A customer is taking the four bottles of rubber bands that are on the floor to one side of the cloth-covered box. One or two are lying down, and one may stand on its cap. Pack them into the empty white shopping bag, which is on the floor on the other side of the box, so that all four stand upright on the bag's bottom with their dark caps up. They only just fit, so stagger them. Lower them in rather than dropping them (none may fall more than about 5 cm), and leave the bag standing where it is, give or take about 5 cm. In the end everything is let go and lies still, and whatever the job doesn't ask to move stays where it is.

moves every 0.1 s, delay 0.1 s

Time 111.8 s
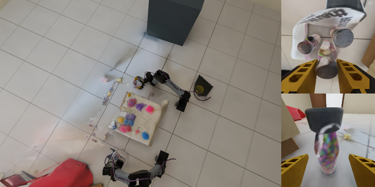C575 R489864375405519474473502596092 L455838173498600501538500593039

R499505498 L508510506
R499503500 L508511506
L509510506
L509510507
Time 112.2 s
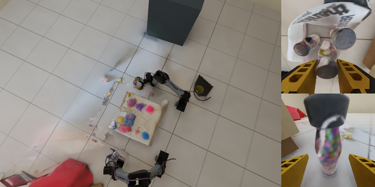C575 R489866374405520475475502597092 L456840173497600501538500592039

L509509507500499497490
L508509506500499497490
L508510505500498497490
L507511505500498497490
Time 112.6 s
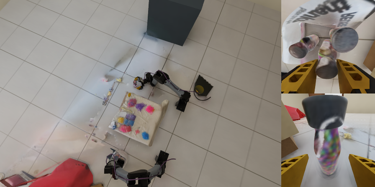C575 R489866375405520475475502597092 L456843173497600501538500592039

L507511505500498497490
L507511505500499497490
L507511505500499497490
L507511505500499497490
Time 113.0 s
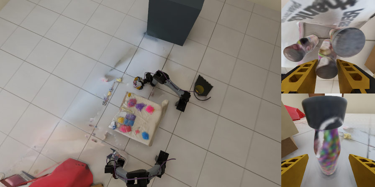C575 R489866375405519475475502597092 L456846173497600501538500593039

L507511505500499497490
L507511505500499497490
L507511504500499497490
L507511505500499497490
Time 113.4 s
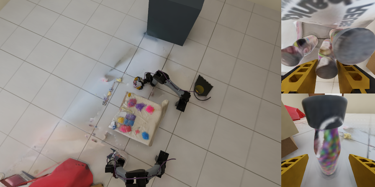C575 R489866375405519475475502597092 L457849173497600501538500593039

L507511505500499497490
L508513505500499497490
L509515505500499496490
L509518504500499496490
L509521504500499496490
L509521504500499496490
L500500500500500500490
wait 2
L501501502
R500500500500500500460 L501501502500500500514
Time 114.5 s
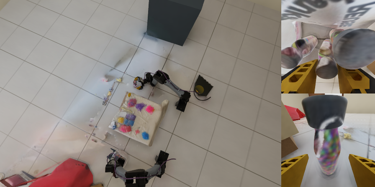C575 R489866375405519475475502597092 L456850174496600501538501592039

R500500500500500500460 L501501503500501500511
R500500500500500500460 L501501503500501500509
R500500500500500500460 L502501502
R500500500500500500460 L503501502
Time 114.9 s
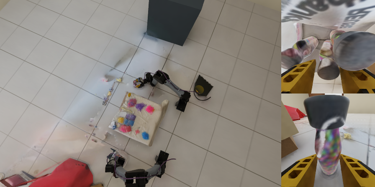C575 R489866375405519475475502597047 L456850174495600501538501592049

R500500499500500500460 L504501502
R500500500500500500460 L504501503
L505501503
L504501503
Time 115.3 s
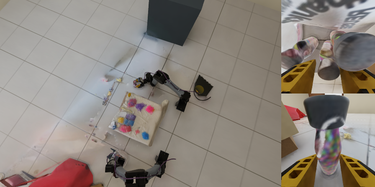C575 R489866375405519475475502597046 L455850174495600501538501592049

L505490503
L504479503
L504465506501500498500
L506451509
L502451509
R500487500 L504445518503500499500
R499473500 L510443529506500496500
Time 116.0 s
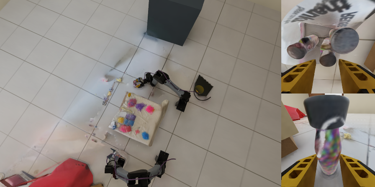C575 R489866375405519475475502597046 L456842174495600501538501592049

R496453499502501500490 L519440541508500494500
R491433500503501502490 L522437547510499494500
R480414501509503505490 L524437551512498494500
R480428502509502506490 L520453538510497494500
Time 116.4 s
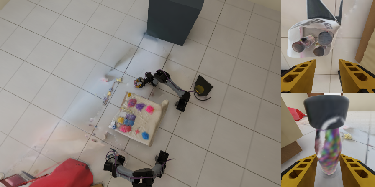C575 R490858373405522476477504597046 L459829183498600504541497591049

R480430498510503505490 L521454538510496494500
R484435493510505504490 L521452541511496494500
R485429488512507504490 L520444550512496495500
R482415486515508507490 L517437557513497497500
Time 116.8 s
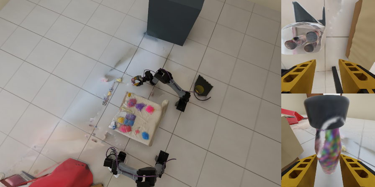C575 R484840372404519481480495598046 L462820193501599511541490591049

R485431492513507507490 L515450542511496497500
R488433493513508507490 L517452539511495496500
R492435490513509507490 L519452541511495496500
R493428485514511507490 L517444549513495497500
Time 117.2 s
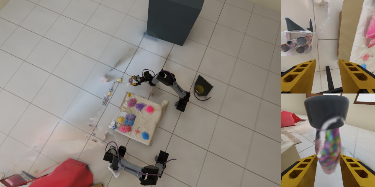C575 R479821367402515488485483597046 L463809206501598518540483590049

R491415478516511510490 L518438557514496499500
R493431483513509509490 L517449541512496498500
R496436482513510509490 L518450538512495497500
R500444477512512507490 L519449540512495496500
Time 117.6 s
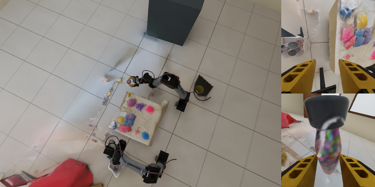C575 R474802359400508495493471595046 L464798220499596527540476588049

R501440467513514507490 L519443549514496497500
R500440460513513508490 L521445550514497497500
R500446460512511508490 L522453544512497496500
R503459467511512506490 L521459536511496495500
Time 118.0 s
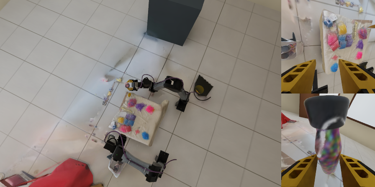C575 R472789346400503504502461592046 L465786233496593536539468586049

R506473483508511503490 L518468525509496495500
R506477483508511503490 L518469526509497494500
R505477477508511503490 L518468528509497494500
R504476469508511504490 L518464535510498496500
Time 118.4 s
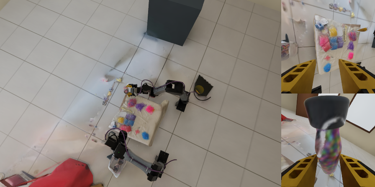C575 R471786336401502511509455589046 L467779241495591541537463585049

R505475471507508504490 L517473530508499495500
R505477473507508504490 L517477529508499494500
R505478475507509504490 L516477529508498493500
R504480472507510504490 L516473534509499494500
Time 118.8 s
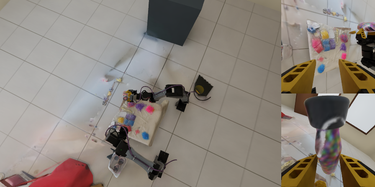C575 R470786323401502514511449586046 L468772249494588547537458583049

R504480477505508504490 L517475529508499495500
R503482473505507504490 L517476529508499495500
R502485474505508504490 L517476530509499494500
R501488471506509504490 L515474534510499495500
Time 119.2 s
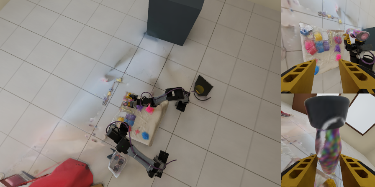C575 R471786312402501518514445582046 L470766257493585552536454581049

R501491476505508504490 L516477530509500495500
R503491479504507504490 L515485527507500495500
R504487486504507504490 L512490524506500495500
R503484488503507506490 L511493523506500496500
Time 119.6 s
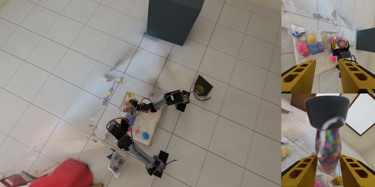C575 R471789301402502521516441579046 L471762265493582556535449579049

R502482490502506506490 L509492522506500497500
R502484489502504506490 L508490521507500498500
R503485491501504505490 L506490520507500499500
R502484493501504505490 L505490519507501499500
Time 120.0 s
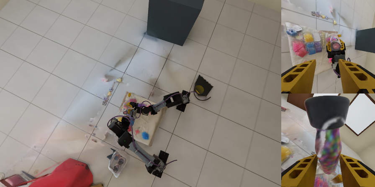C575 R472789297403502525519438576046 L473764268495582557534448579049

R502484494501503505490 L505491518506501499500
R501484493501503505490 L505492518506501499500
R501485493501503505490 L506491518506501499500
R501485494500502505490 L506488516507501500500
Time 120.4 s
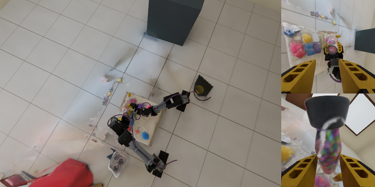C575 R473790294404501527520437575046 L473765270495582557533447578049

R501484497500502505490 L505488514506501500500
R500483499500502505490 L505489512506501499500
R500484500500502505490 L506489511505501499500
R500484500500501505490 L506489511505501499500
